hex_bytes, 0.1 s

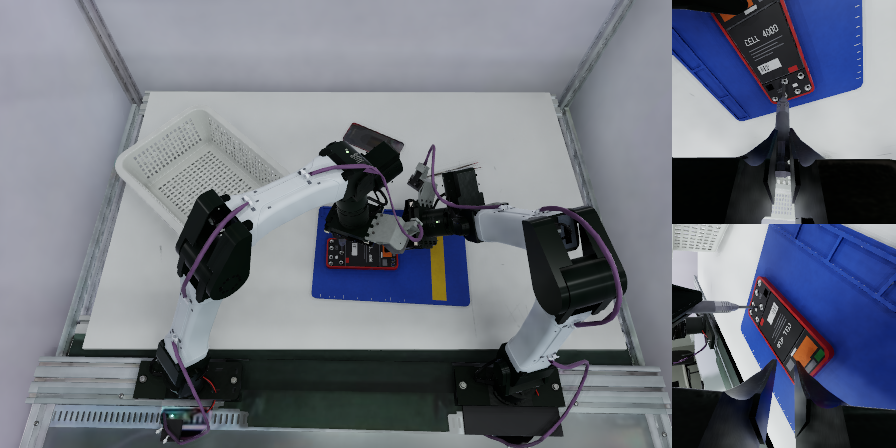R 116 901 440, -80 57 19, 60 72 34, 23. L 7 843 437, 11 99 -4, -42 1 -91, 14. Camera 946, -1 88 48, 100 1 0

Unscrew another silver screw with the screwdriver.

7FB81B80A8027F7804C067FD80281E7EE7FF801FFF
